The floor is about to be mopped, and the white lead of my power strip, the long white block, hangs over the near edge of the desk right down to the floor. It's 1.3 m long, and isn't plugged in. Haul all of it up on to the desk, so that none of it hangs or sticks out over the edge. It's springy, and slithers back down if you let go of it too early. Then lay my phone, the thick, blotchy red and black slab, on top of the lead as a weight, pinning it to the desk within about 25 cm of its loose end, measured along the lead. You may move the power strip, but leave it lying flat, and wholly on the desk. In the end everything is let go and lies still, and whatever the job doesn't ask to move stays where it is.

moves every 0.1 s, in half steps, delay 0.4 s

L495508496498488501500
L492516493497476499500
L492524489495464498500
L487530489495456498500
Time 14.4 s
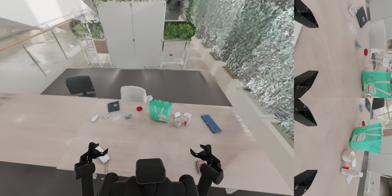C546 R611776358471557577594501534108e577767248 L393781362532561572591500460108e405760244

L490530489495454498500
L491530487494454497500
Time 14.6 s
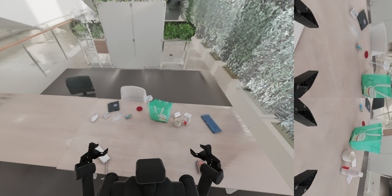C546 R611776358471557577594501534108e577767248 L392782362527562574594500465108e407761244

L492528489496452497500
L490530489496452497500
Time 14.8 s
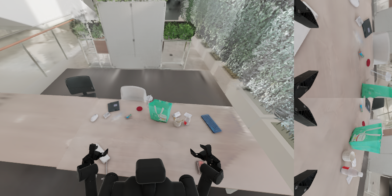C546 R611776358471557577594501534108e577767248 L389785360516564575598499480108e412763243

L493530490495452496500e576522537
L490528489495452498500e538508516
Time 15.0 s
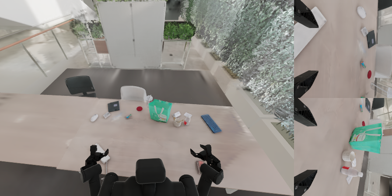C546 R611776358471557577594501534108e577767248 L387789359503566575600499497108e420766244

L489530488495452498500
L476534476493446499500
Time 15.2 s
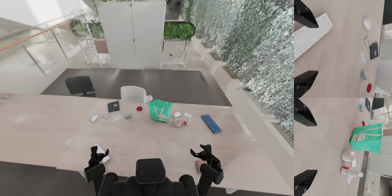C546 R611776358471557577594501534108e577767248 L385792357489567573599499515108e428769247

L473540471492440497500
L474544468491436496500
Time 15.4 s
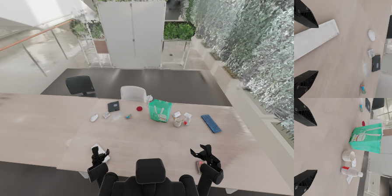C546 R611776358471557577594501534108e577767248 L384795356478569569595499532108e434771250

L478544466490442494500e496498493
L486542469490450494500
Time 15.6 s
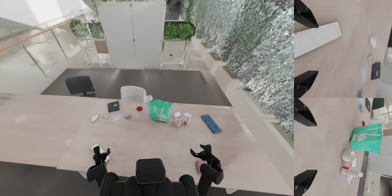C546 R611776358471557577594501534108e577767248 L383797356470569566590499543108e435771250

L495532482493468495500
L503518496496484497500
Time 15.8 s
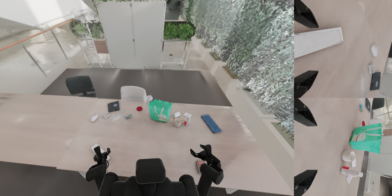C546 R611776358471557577594501534108e577767248 L381799355460569560583500555108e434771249

L501506502500494500500e489498497
L504504503e488498495
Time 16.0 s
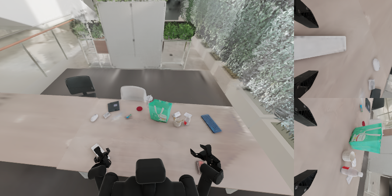C546 R611776358471557577594501534108e577767248 L378803352450572549571501571108e434771248

L501504497
hold
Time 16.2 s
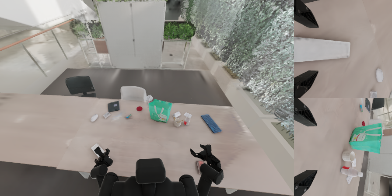C546 R611776358471557577594501534108e577767248 L377806351447573542564502577108e435771249

hold
hold
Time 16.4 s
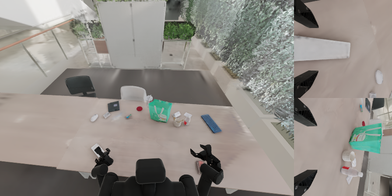C546 R611776358471557577594501534108e577767248 L377806351446573542562501578108e434771248

hold
L489518508
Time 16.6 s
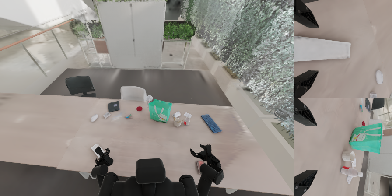C546 R611776358471557577594501534108e577767248 L377806351446573542562502578108e434771248

L478534518
L469550527
L466558534499502498500e436490507
L470554529e429486503
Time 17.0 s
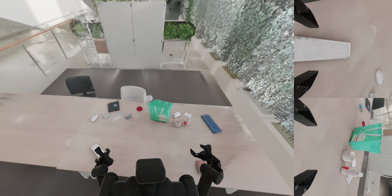C546 R611776358471557577594501534108e577767248 L377807351446573542562501578108e434771248

L469550519496504502500
L485536515
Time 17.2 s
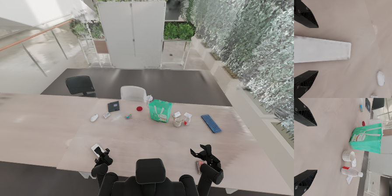C546 R611776358471557577594501534108e577767248 L374811353446573542562502578108e431770249

L489518510
L494508510e470490500
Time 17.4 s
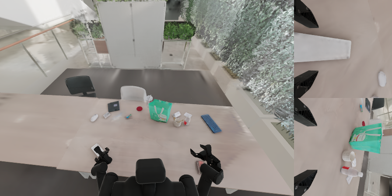C546 R611776358471557577594501534108e577767248 L371816357447573542562501578108e426770250

L495508507e466488495
L496508500498500501460
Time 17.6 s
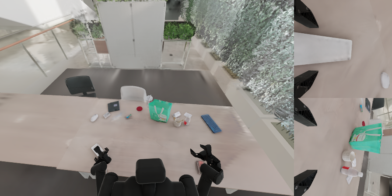C546 R611776358471557577594501534108e577767248 L368821358447574542564502577108e421769250

L501504497500500500460
L500500500500500500460
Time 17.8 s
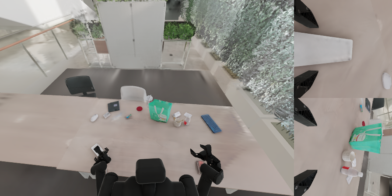C546 R611776358471557577594501534108e577767248 L368822360447574542564501577108e420768251

L500500500500500500467
L500500500500500500480
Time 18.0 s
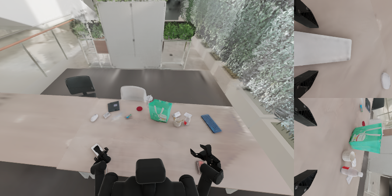C546 R611776358471557577594501534108e577767248 L367823360447573542564502577106e417767251

L500500500500500500480
L500500500500500500480
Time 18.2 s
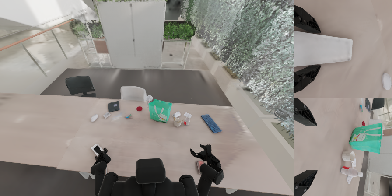C546 R611776358471557577594501534108e577767248 L367823360447573542564502577082e417767251

hold
hold
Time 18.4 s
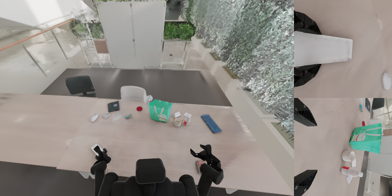C546 R611776358471557577594501534108e577767248 L367823360447573542564502577076e417767250

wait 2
R478502493497496504500 L500480504
R455506488497492506500 L500462509
R429510481493486508500 L505434518
R413514476492484511500e502488461 L509418525e479496520
R406514472493482513500e504486457 L538406539512510505490e480494506
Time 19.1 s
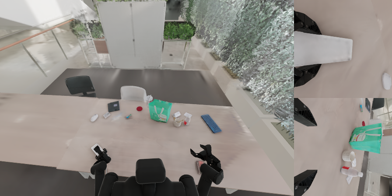C546 R610776358471557577594502535108e577767248 L367823360447574542564502577076e416767251

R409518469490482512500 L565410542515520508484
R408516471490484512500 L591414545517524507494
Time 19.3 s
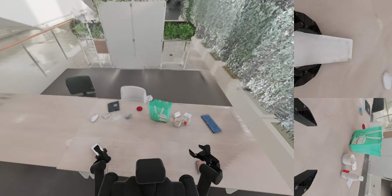C546 R605776356467558575593504538108e577767247 L368820360447575541564503577076e416767252

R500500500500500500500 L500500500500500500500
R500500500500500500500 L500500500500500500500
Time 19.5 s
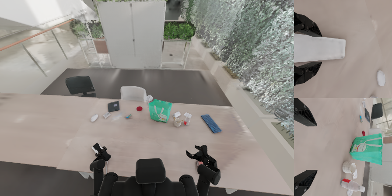C546 R596777354460557571590509543108e576766243 L369811363447573543564501577065e415767253

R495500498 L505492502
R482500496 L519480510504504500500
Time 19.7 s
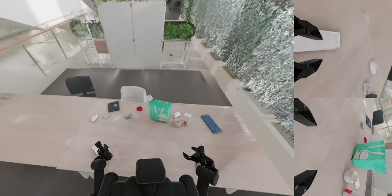C546 R587779351454558567587514548108e576766240 L377802367449569551570499572056e414767252

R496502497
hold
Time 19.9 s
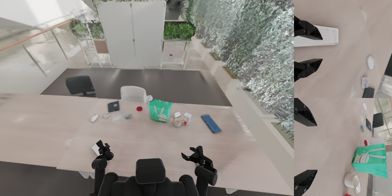C546 R586779351453558567586515548108e576766240 L378801368449569551570499571055e414767252

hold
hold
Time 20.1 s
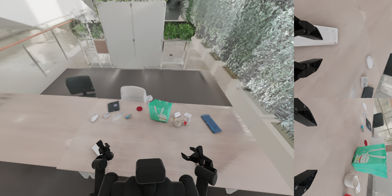C546 R585779351453558566586515549108e576766240 L379800369449568553571498571055e414767252

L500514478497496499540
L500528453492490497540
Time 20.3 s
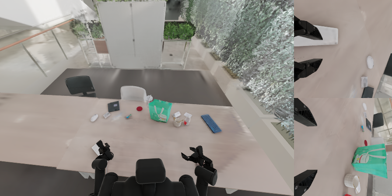C546 R585779351453558566586515549108e576766240 L379800368449568553571498571055e414767252

L498538436489488497540
L498536436491488496526e501488454
L497530447494490497515e490484460
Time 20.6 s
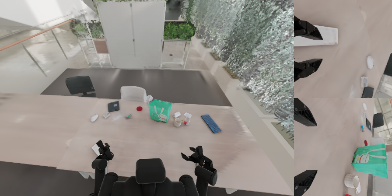C546 R585779351452558566586515548108e576766240 L379800368449568553571498571059e415767252

L499524460495494498507
L500512479
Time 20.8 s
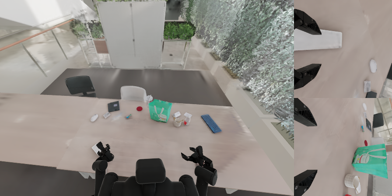C546 R585779351452558566586515549108e576766240 L379803363448570548568500574087e416767249

L501504493
hold
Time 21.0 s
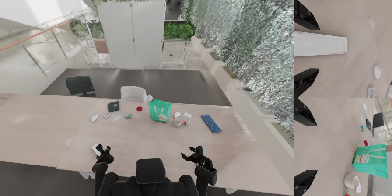C546 R585779351452558566586515549108e576766240 L378806357447572544564501577103e417766245

hold
L489514508
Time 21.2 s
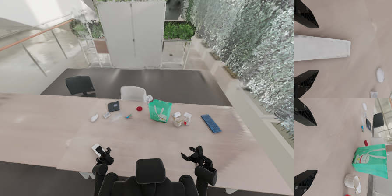C546 R585779351452558566586515549108e576766240 L378808353447573542563501577108e416765243

L479528516
L467544524
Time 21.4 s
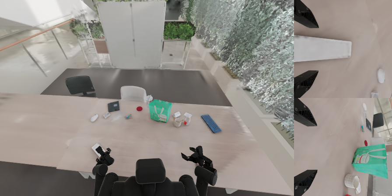C546 R585779351452558566586515549108e576766240 L378809353447573542563502578108e416765242

L463552528e473498530
L465548528e472496528
L471542522
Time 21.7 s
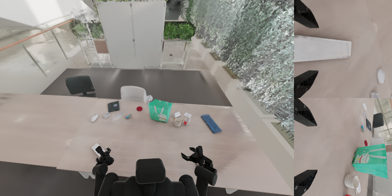C546 R585779351452558566586515549108e576766240 L377810354446573542563501578108e416765243

L482528516498498501500
L487518509
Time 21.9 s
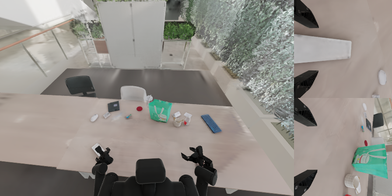C546 R585779351452558566586515549108e576766240 L374815357447573542563501578108e414765245

L493510508
L494508505
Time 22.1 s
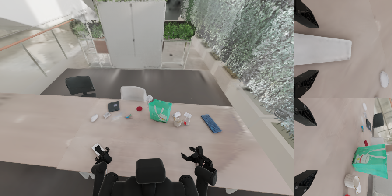C546 R585779351452558566586515549108e576766240 L370819359446573542563501578108e412765248

L497504504500500500460
L496502502500500500460
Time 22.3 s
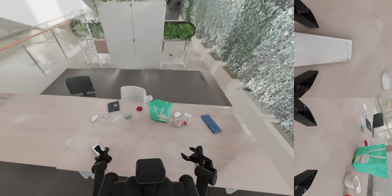C546 R585779351452558566586515549108e576766240 L369822360446573541562502578108e411765250

L498500501500500500460
L498500501500500500467
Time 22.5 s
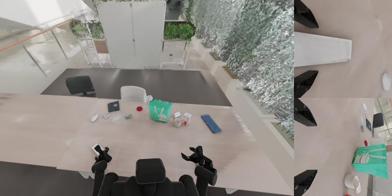C546 R585779351452558566586515549108e576766240 L368823361446573541562502578108e411765251

L498500501500500500480
L500500500500500500479
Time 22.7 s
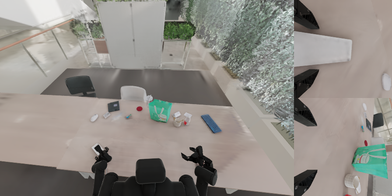C546 R585779351452558566586515549108e576766240 L368823361446573541562502578096e411765251

L500500500500500500479
hold
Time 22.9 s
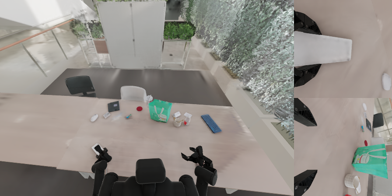C546 R585779351452558566586515549108e576766240 L368823361446574541562502578076e411765251

hold
hold
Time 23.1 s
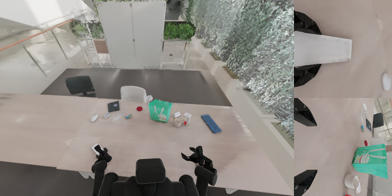C546 R585779351452558566586515549108e576766240 L368823361446574541562502578076e411765251

hold
R477502494497496504500 L500482504
R455506488497492506500 L499464507
R429510481494486510500 L505436518
R414512475492484511500e508488476 L510418524
R406512472490484512500e509486475 L540408538511512503490
R409516469490482512500 L563400551522520507490
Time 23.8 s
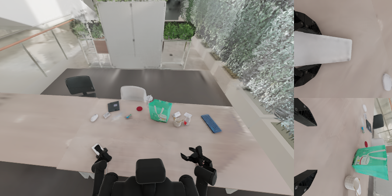C546 R582779350450558565585517550108e575765239 L368822361446574540562503578076e411765252

R404514472491482514500 L584394557524524508490
R404514472490482512500 L595406547520524508490
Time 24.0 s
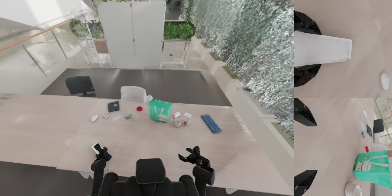C546 R574780348445557561581521554108e575765237 L369817362446575539562504578076e410765253

R404512472490482512500e506494490 L600404549520526508490
R405512473493482513500e510494493 L600402549520526508490
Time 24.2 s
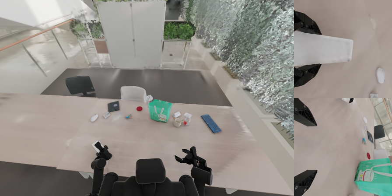C546 R565781345439557555577527558108e575764235 L373808365447572544565502576076e410765253

R408514471492482511500 L599402550520526508490
R405514471490482512500 L599402552522526507490
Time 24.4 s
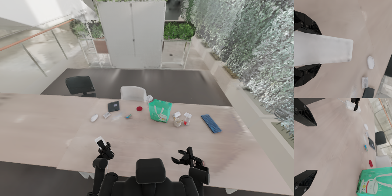C546 R555783342433555550572532562108e575764234 L382799370449567554571498570076e410765253

R404512472490482512500 L599402550522524507490e512510544
R405510473491482514500 L600402549520524508490e515512553
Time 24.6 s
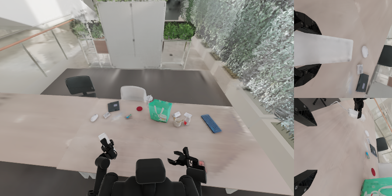C546 R545784340428553544566537565108e575763233 L392790375453563562578496563076e410765254

R406510475493482513500 L603400550522526507490
R406512475492484511500e502506517 L600398549522526507490
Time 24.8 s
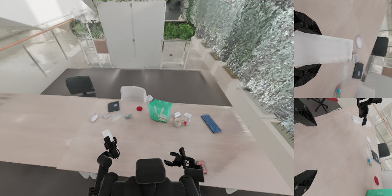C546 R536785337423551538561542568108e575763233 L402781380457557570583494555076e410765257

R408512476490484512500e504508520 L599400547522526507490
R417514476492482511500 L600398549522524507490
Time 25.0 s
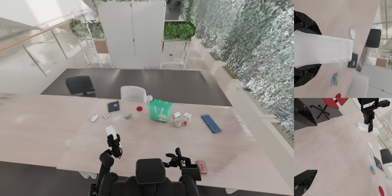C546 R526786334418549531554546570108e574764234 L412772384462552577588493548076e410766261

R429512481494486510500 L600398549523524508490e526498584
R438508485495488507500 L602398548522526507490e528494587
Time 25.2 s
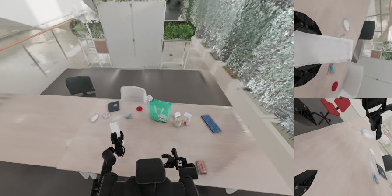C546 R516787331415546525548551572108e573765235 L422763389468545583592492539076e411767267

R454504490497492506500 L600398544521526505490
R468504494497494504500 L596396545520524508490
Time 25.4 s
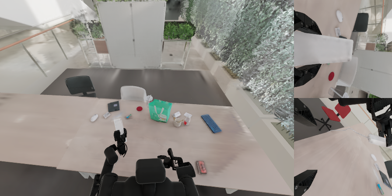C546 R507789328411543518541555573108e573765237 L432754394475539588595492531076e412767274

R486504499e515500510 L589392541520524508490
R496502502e520498508 L585388537522526507490
